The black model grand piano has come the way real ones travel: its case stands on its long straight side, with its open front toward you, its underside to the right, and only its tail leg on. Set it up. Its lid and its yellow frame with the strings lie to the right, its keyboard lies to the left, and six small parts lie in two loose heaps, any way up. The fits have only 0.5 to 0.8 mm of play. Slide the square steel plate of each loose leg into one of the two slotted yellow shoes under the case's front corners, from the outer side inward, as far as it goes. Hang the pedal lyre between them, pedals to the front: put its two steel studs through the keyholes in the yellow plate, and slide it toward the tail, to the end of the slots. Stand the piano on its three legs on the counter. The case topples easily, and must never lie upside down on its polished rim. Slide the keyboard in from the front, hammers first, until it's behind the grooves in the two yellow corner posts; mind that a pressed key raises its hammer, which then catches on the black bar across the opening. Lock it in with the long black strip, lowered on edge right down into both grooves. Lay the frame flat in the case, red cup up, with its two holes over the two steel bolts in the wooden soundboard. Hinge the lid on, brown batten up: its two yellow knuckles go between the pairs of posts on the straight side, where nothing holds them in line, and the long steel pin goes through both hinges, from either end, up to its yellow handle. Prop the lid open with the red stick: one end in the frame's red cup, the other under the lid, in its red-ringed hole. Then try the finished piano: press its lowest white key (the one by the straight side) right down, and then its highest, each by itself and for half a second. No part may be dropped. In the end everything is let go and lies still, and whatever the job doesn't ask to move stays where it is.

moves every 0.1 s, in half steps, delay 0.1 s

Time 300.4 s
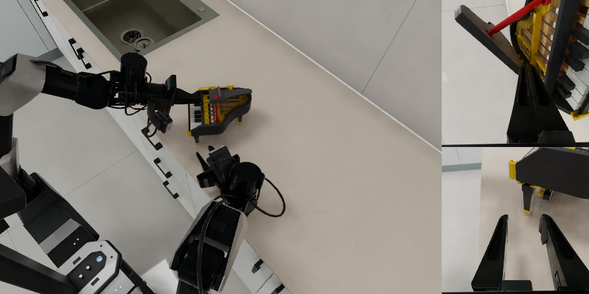C559 R494675353447515584585500553029 L492655383592537512463593498000

L469502542497500532500
L466524534496500531500
L470530526494500525500
L475522520496500518500
L479516516498500514500
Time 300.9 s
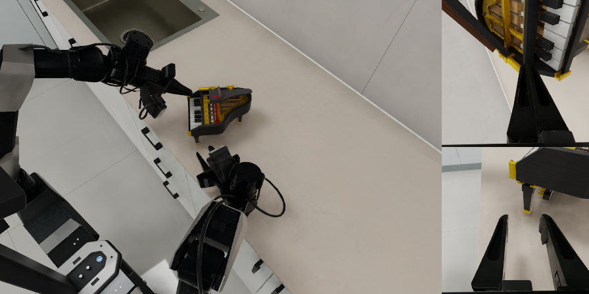C559 R494675353447515584585500553029 L485659390581558510442581496000

L491516512499500511500
L499516508498500507500
L503516508499500506500
L501516507498500507500
L501508507
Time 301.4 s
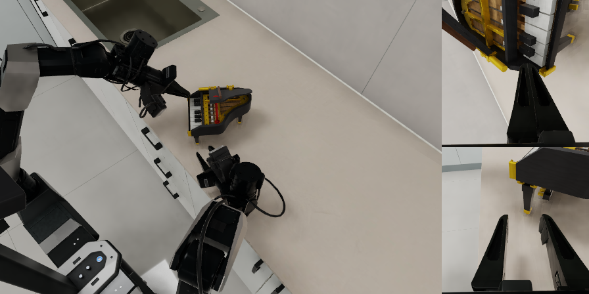C559 R494675353447515584585500553029 L484663391576564508436577495000

L505506506
L510504503
L508504501
L504502502
hold
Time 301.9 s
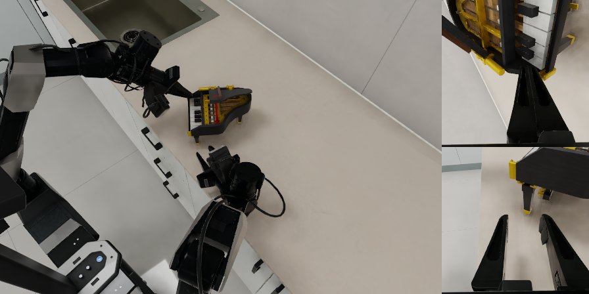C559 R494675353447515584585500553029 L485665392576565508435576495000

hold
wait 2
L500504503502500499500
L498508504
L497508502
L498508501
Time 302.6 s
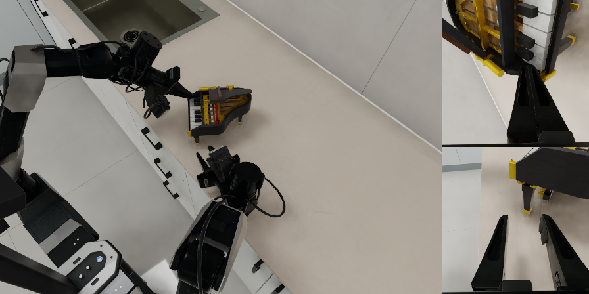C559 R494675353447515584585500553029 L486666392576565508435576495000

L500508503
L500512503
L497514502
L497516502
L496516501
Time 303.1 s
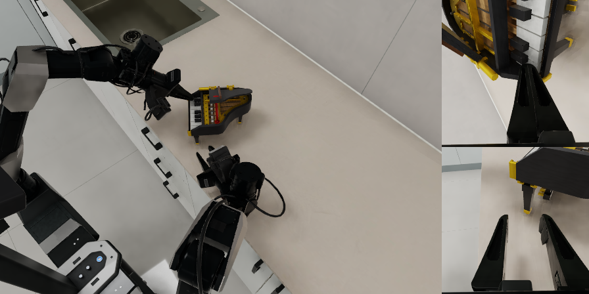C559 R494675353447515584585500553029 L486667392577563509437577495000

L497514502
L497512500
L497512500
L497512500
L497512500
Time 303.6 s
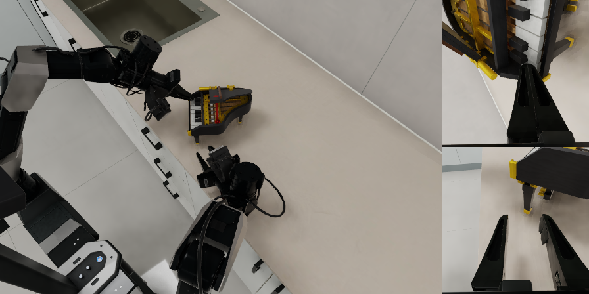C559 R494675353447515584585500553029 L486667392577563509437578496000

L497512500
L498508501
L498506501
L498506501
L498506501
L498506501
L498504501
L499504498
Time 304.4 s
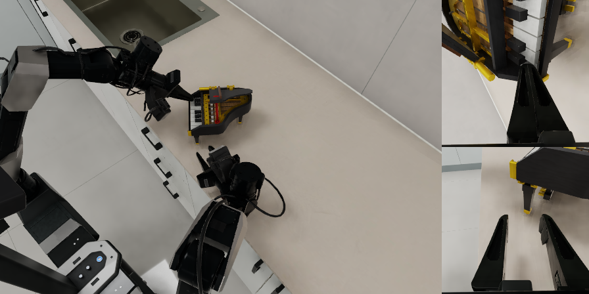C559 R494675353447515584585500553029 L486668392577563509437578496000

L499504498
L499504498
L499504498
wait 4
L500498500
L499494498
L499486498
L498476501
L490466500
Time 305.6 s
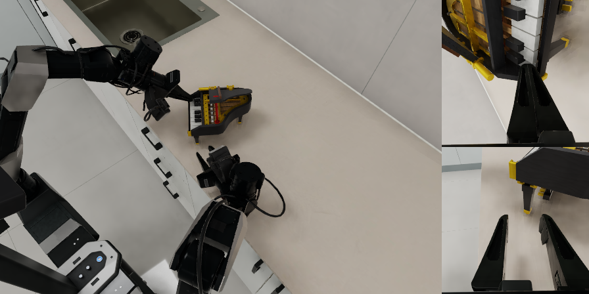C559 R494675353447515584585500553029 L485668392575565508435576495000

L484458499
L488456501501500492500
L492454503503500490500
L501460492504500489500
L507462477504500489500
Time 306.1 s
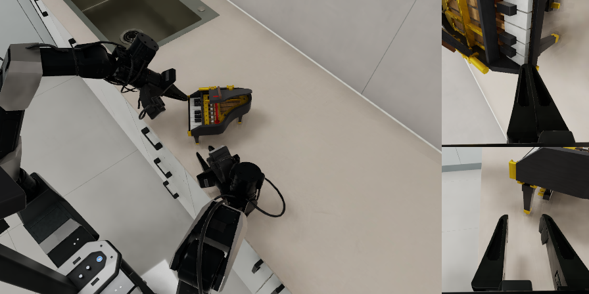C559 R494675353447515584585500553029 L481667391573567508433574494000

L512464450504502489500
L515464428503502490500
L512464440503502490500
L512464447501502489500
L512466453501500489500
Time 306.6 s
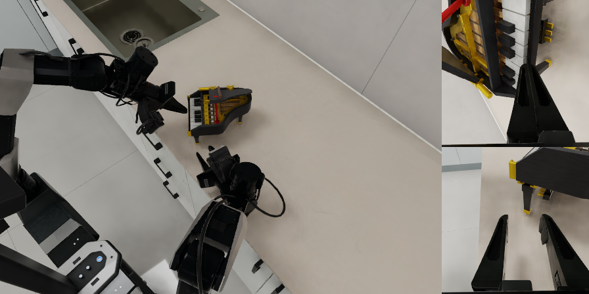C559 R494675353447515584585500553029 L482667379573568508433574494000

L512466450503502490500
L513464455503502488500
L509464473501502489500
L513468480501502489500
L518468484501500489500
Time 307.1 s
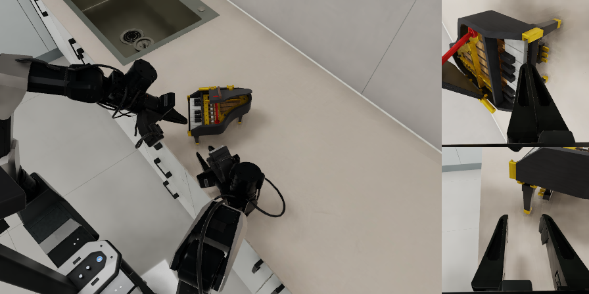C559 R494675353447515584585500553029 L483667371573567508433574495000

L519472483501500489500
L518472484501502489500
L517472487500500490500
L515470491500500490500
L518470494501500489500
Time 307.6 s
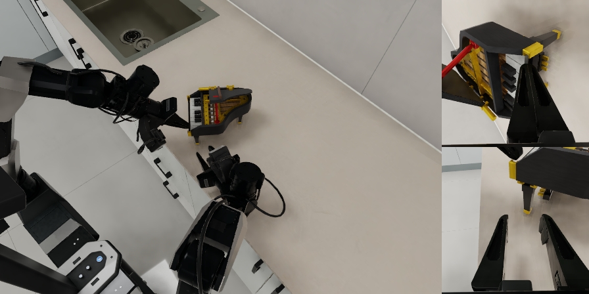C559 R494675353447515584585500553029 L485668367573567508433574494000

L520472497501500489500
L518470497501500489500
L513470497500500490500
L512470499500502490500
L512468499500502490500
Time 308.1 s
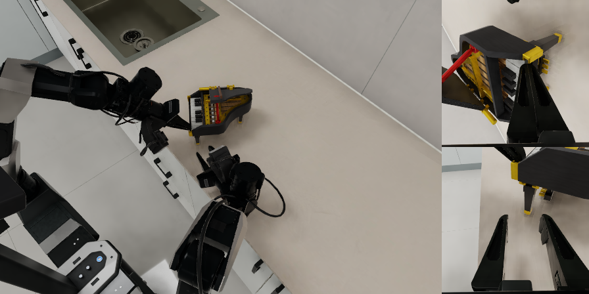C559 R494675353447515584585500553029 L486668367573567509433574494000

L510468500501500489500
L510468500501500489500
L507474499501500492500
L503482500
L502488499
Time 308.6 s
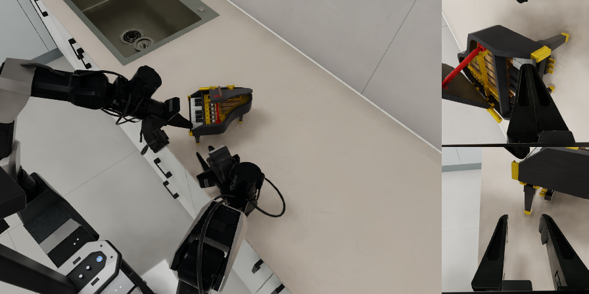C559 R494675353447515584585500553029 L487666367575565509435576495000

L500494500
hold
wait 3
L506504501
L508508501498498501500
L506508501
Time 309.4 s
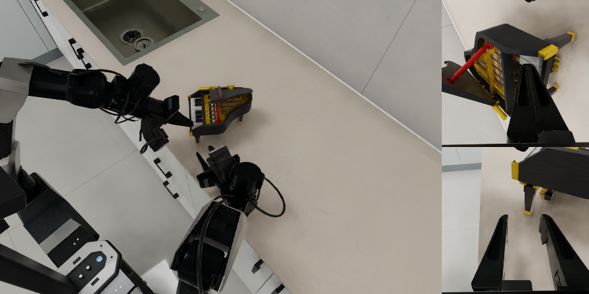C559 R494675353447515584585500553029 L488665367577564509437577494000

L503510500
L500512500
L498516501
L498520501
L498520501
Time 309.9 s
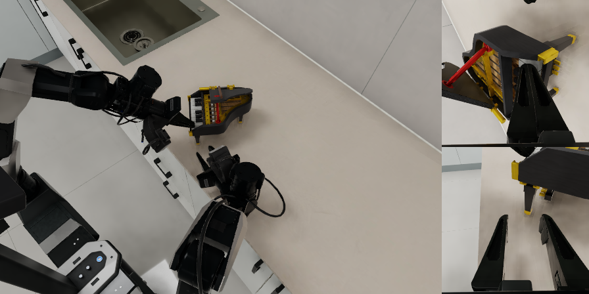C559 R494675353447515584585500553029 L488667367577563509437577494000

L498518501
L498516501
L498514501
L498512501
L498512501
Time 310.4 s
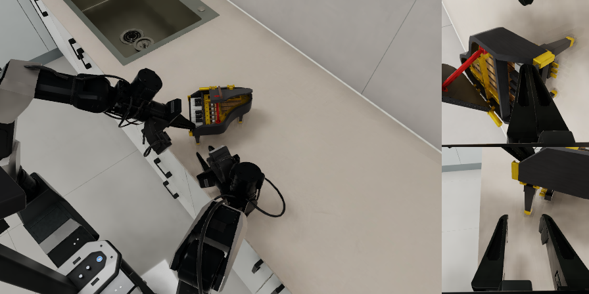C559 R494675353447515584585500553029 L489668367577563509438578494000

L498510501
L498510501
L498510501
L498510501
L497510500
L497510500
L497508500
L497508500
L499508498
L499508498
L499508498
L498508501
L498508501
L497506500
L499506498
L499506498
L499506498
L498506501
L498504501
L500504500
L500504500
L499504498
L500504500
L500504500
L500504500
L499498498
L499492498
L498482497
L498472497
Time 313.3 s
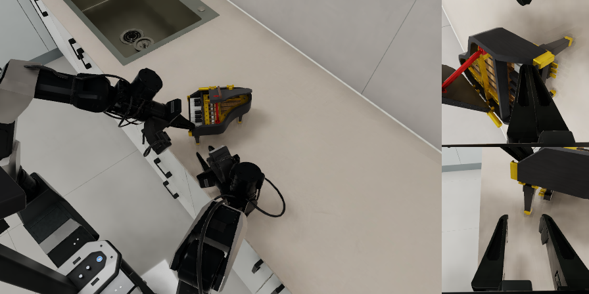C559 R494675353447515584585500553029 L488668367576564509436577494000

L486458498
L477442500
L459426499501500492540
L450408498502500486540
L459406499504500482530
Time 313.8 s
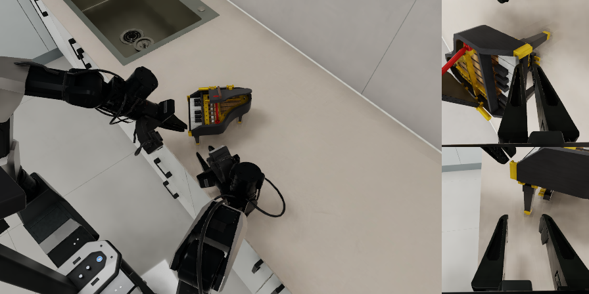C559 R494675353447515584585500553029 L479666366571570508430571493030

L474418502504500482510
L492440503502498483500
L502452503502498486500
L508454504503500485500
L508452504502500483500
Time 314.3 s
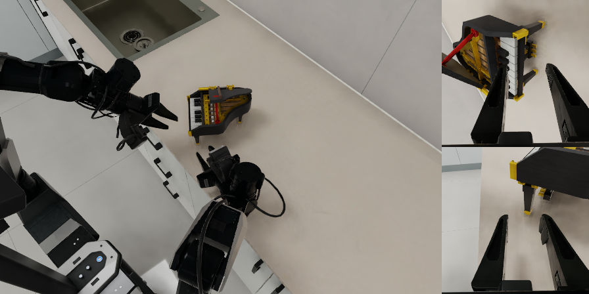C559 R494675353447515584585500553029 L474661366571570508431572493039

L510452503502500483500
L509452505502498483500
L505462504503500488500
L504476502501500492500
L504486502
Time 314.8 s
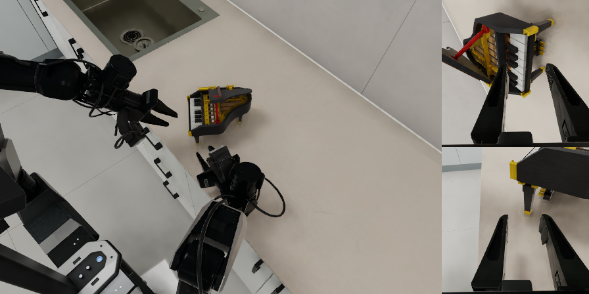C559 R494675353447515584585500553029 L475657366575565509435576494039

L501494502
hold
hold
hold
hold
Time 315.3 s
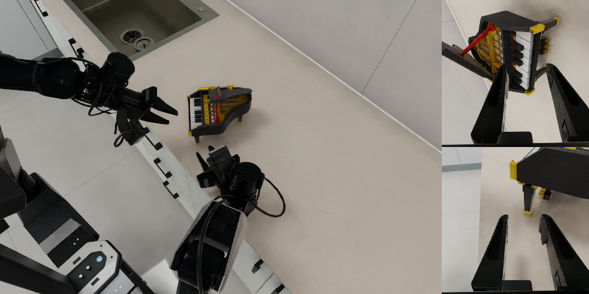C559 R494675353447515584585500553029 L476656366576564509436576494039

hold
hold
hold
hold
hold
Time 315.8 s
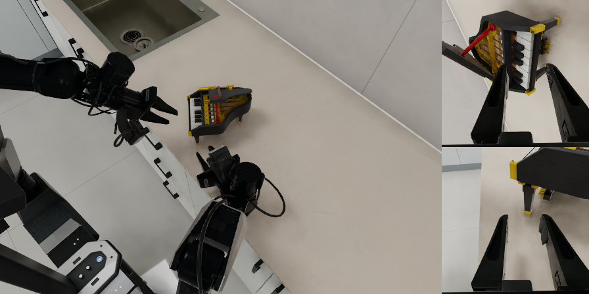C559 R494675353447515584585500553029 L476656366576564509436577494039

hold
hold
hold
hold
hold
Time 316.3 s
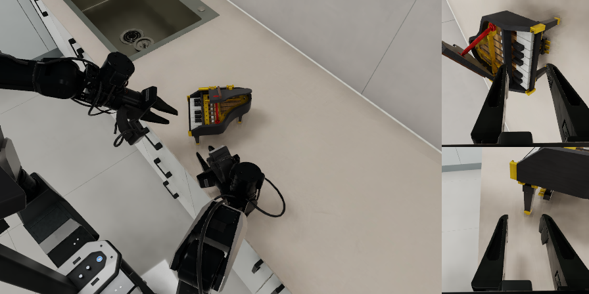C559 R494675353447515584585500553029 L476656366576564509436577494039

done
